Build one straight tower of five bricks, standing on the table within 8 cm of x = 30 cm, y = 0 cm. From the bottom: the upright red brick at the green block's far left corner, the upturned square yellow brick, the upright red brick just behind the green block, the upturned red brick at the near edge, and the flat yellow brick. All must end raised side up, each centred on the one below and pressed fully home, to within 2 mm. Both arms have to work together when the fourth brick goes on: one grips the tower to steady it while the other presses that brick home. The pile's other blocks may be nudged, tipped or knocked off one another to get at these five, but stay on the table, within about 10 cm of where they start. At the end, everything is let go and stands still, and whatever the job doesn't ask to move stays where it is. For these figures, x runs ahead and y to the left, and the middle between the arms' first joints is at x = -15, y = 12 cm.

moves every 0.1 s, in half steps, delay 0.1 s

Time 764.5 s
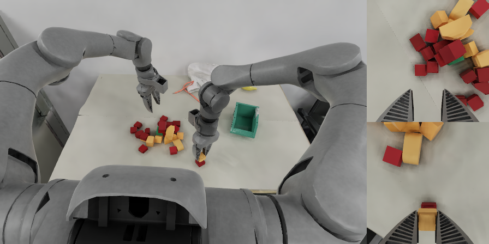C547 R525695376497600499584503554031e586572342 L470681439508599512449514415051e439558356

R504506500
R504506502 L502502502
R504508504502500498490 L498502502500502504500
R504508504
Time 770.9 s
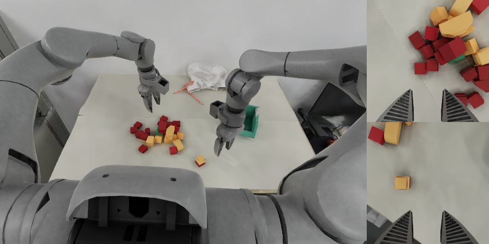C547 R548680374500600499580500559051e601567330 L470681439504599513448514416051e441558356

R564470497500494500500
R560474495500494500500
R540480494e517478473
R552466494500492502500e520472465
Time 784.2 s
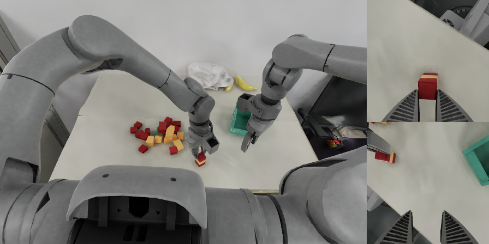C547 R570669373500600500574500567051e610565316 L524694380509599509416512447030e461548348

hold
hold
hold
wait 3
L500502500
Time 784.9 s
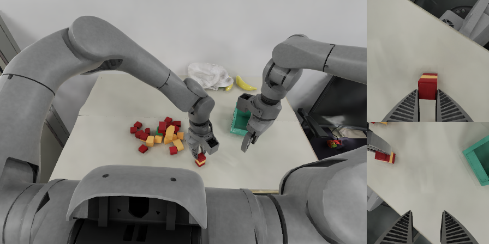C547 R570669373500600500574500567051e610565316 L524695379509599509416512447030e461549349

L500504500
L500504500
L500506500
L500504500
L500504500
L500502500500500500523
L500500500500500500523
L500500500500500500522
L500498502502500500505
L500486502
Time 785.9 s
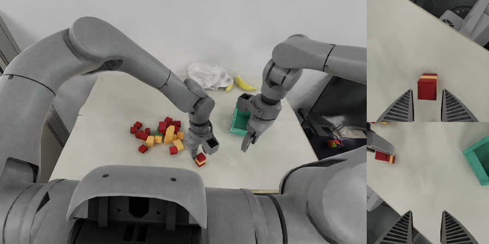C547 R570669373500600500574500567051e610565316 L523695379509599509416512447051e461549349

L502474502
L504468502
L502474500
L502474500
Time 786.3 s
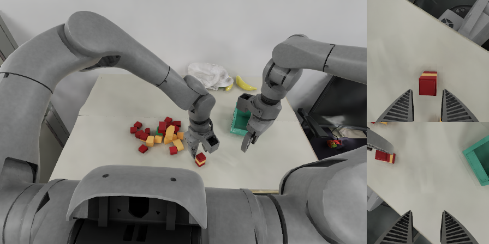C547 R570669373500600500574500567051e610565316 L523691380509599510416513448051e460546348

L502470498
L502468498
L502476500
L502486500
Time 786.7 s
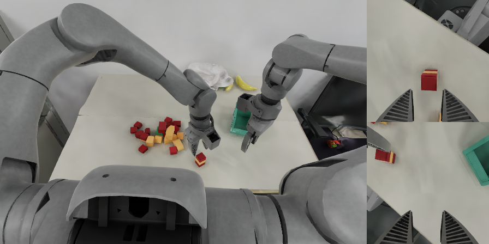C547 R570669373500600500574500567051e610565316 L523686380508599510416513448051e459543347

L504494496
L504498494
L504498496
L504498496
L504498496
L502498498
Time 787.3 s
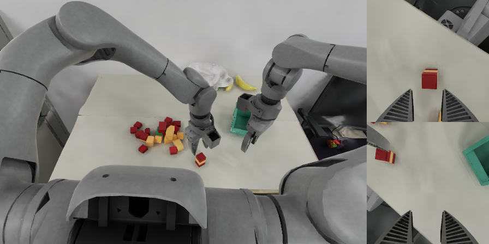C547 R570669373500600500574500567051e610565316 L523685380508599510416513447051e458542347

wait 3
L500500500498496500500e498500500
L496504504496490498500e500502500
L488510511496480498500e500502500
L483512517496470498500e502504500
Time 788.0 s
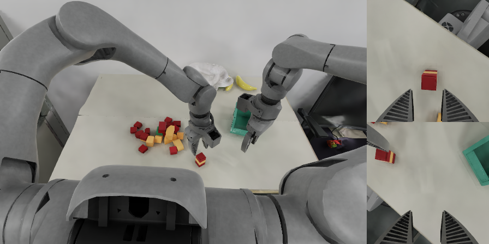C547 R570669373500600500574500567051e610565316 L523686379509599508419512443051e459542347

L477514523496462498500e504504500
L471518529494456498500e506506500
L466518534494450498500e506508500
L460518536496446500500e506506500
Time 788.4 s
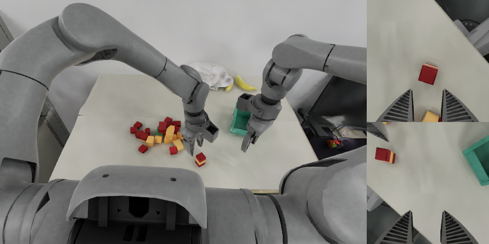C547 R570669373500600500574500567051e610565316 L519688382509600505435509425051e459543347

L452518536496444502500e506506500
L448516534496444502500e506508500
L445514531496444504500e506506500
L445510527498448506500e506506500
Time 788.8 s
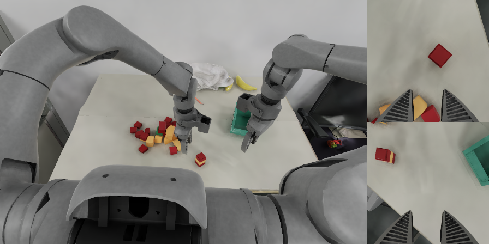C547 R570669373500600500574500567051e610565316 L509693387506600503474504403051e460545347

L447510520498452506500e506506500
L449508514496456506500e504506500
L457506512496462506500e504506500
L464504508498470506500e504506500
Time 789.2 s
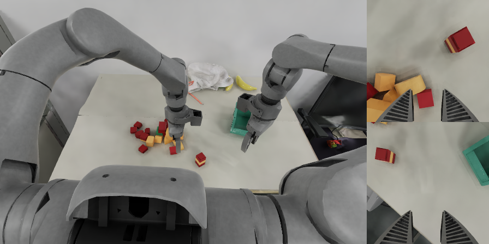C547 R570669373500600500574500567051e610565316 L499694390502600501508501400051e461546347

L472504503498478504500e502504500
L480502503500486502500e500502500
L490500504500494502500e500500500
L494500502
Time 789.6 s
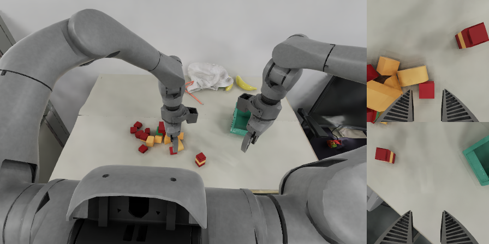C547 R570669373500600500574500567051e610565316 L495695390501600500521500402051e462546347

L496502500
L496502500
L496502500
hold
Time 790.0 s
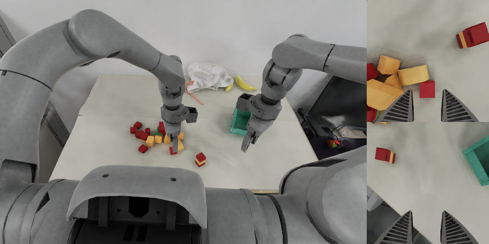C547 R570669373500600500574500567051e610565316 L495695391500600500522500402051e462547347

hold
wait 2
L500506500500500500491
L498510498500500500491
L498514498502500500495
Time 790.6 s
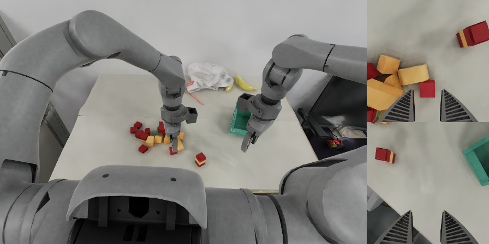C547 R570669373500600500574500567051e610565316 L495695390500600500522500402047e462547347

L498514502
L502518500
L502520500
L500520502
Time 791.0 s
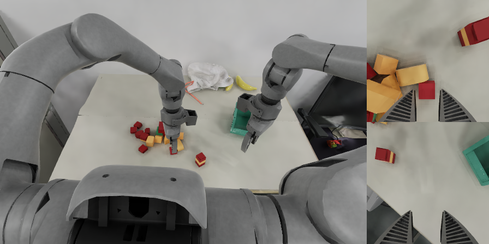C547 R570669373500600500574500567051e610565316 L494698390500600500522500402041e462549348

L500520502
L500520502e492520510
L500520504e490520510
L496516502
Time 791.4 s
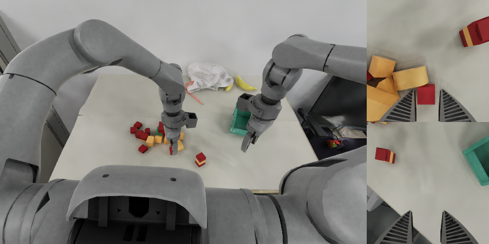C547 R570669373500600500574500567051e610565316 L495701390500600500521500402041e462551349

L498510502
L500504502500500500460
L498500504500500500460
L498500502500500500471
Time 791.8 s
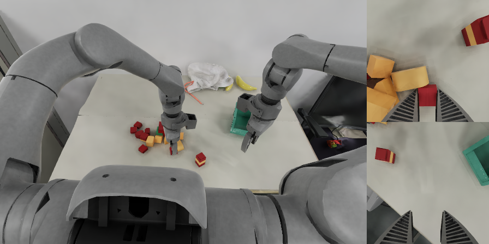C547 R570669373500600500574500567051e610565316 L495704390500600500522500402030e461553350

L498500500500500500471
L498500500500500500471
L500488502
L500476502
L500474500
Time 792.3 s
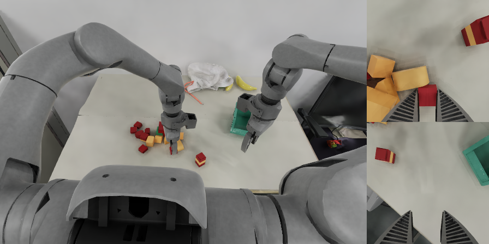C547 R570669373500600500574500567051e610565316 L495702390500600500522500402030e461553350

L500474498
L500472498
L502474498
L502472496
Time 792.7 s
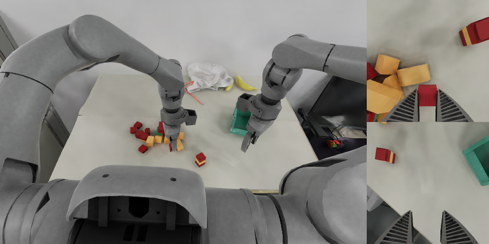C547 R570669373500600500574500567051e610565316 L494697391500600501521501402030e460549349

L502470494
L502474496
L504486498
L504494496
